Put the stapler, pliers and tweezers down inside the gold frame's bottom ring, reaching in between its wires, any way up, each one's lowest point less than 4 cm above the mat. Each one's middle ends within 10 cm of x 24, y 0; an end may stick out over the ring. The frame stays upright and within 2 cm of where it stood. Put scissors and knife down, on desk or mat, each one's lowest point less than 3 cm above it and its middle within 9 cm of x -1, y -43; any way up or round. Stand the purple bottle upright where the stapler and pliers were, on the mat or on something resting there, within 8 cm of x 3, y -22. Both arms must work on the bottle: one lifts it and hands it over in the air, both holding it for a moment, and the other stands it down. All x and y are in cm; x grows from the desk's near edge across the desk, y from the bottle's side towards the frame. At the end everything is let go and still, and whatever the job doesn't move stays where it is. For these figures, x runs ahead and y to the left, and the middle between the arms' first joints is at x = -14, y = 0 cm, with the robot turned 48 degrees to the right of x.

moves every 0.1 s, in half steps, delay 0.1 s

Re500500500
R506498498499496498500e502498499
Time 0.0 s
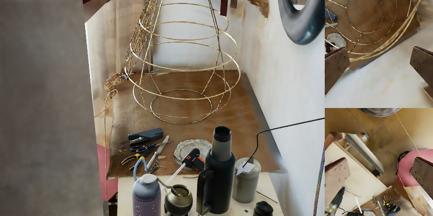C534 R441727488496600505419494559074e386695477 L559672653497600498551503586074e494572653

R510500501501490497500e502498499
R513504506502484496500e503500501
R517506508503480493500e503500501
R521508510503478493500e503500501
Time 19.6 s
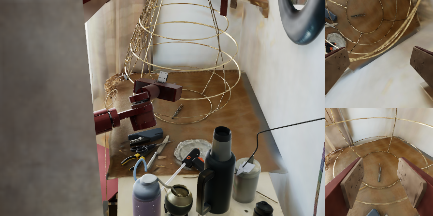C534 R506721609529540587594503467039e422705514 L559672653497600498551503586074e494572653

R488486482499498498500
R490484480
R490482480
R491482482
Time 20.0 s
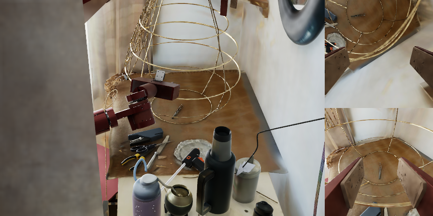C534 R504718606529541587595502468039e421704510 L559672653497600498551503586074e494572653

R493482481
R493482481
R491482482
R494488487
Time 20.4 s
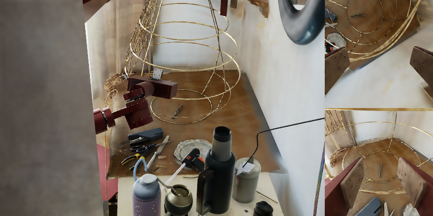C534 R501714601529541587595502468039e420703506 L559672653497600498551503586074e494572653

R500496496
hold
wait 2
R499520487496500500500e496504500
R499572453479502504500e483512499
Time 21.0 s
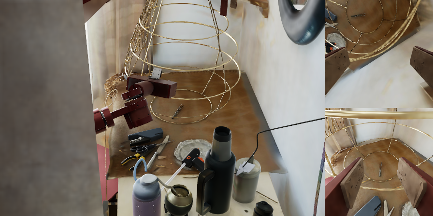C534 R501713600529541587595502468039e419702504 L559672653497600498551503586074e494572653

R494630413462506510500e473518498
R482662380453508516500e465522497
R470666365449508521500e462522496
R462638375456508521500e467518497
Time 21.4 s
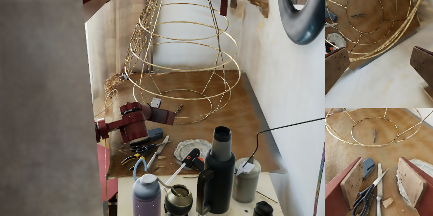C534 R499737583528563573593499464039e414706504 L559672653497600498551503586074e494572653

R470586417472506516500e476512499
R488532470490502506500e491504501
R497506495
hold
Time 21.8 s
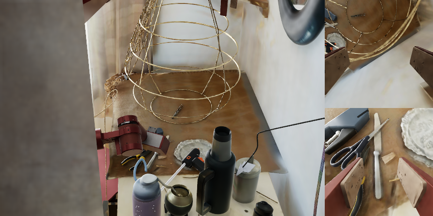C534 R494757565522580556592502461039e409708504 L559672653497600498551503586074e494572653

hold
hold
R500510500486500504486
R500518500475500509486
R500520500472498511500
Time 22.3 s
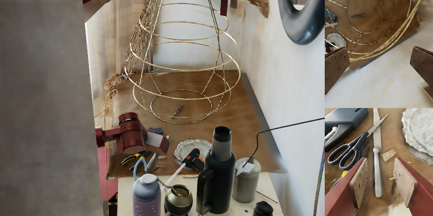C534 R493758565521584550592502460028e411707505 L559672653497600498551503586074e494572653

R498520501472498511500
R500520500472500511500
R500520500472500511500
R501520502472498511500
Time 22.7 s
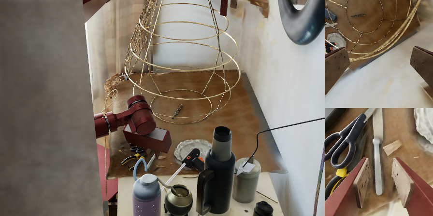C534 R493763565512594531592501460026e421704509 L559672653497600498551503586074e494572653

R501520502472498511500
R500516500484500508500
R501512502
R500514500
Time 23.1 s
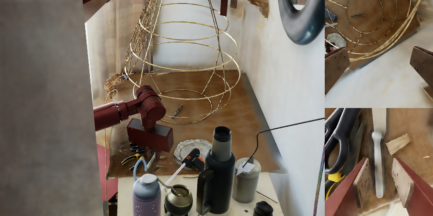C534 R493767565505598516592502460026e428701516 L559672653497600498551503586074e494572653

R500514500
R500508500500500500474
R500502500500500500474
R500500500500500500490
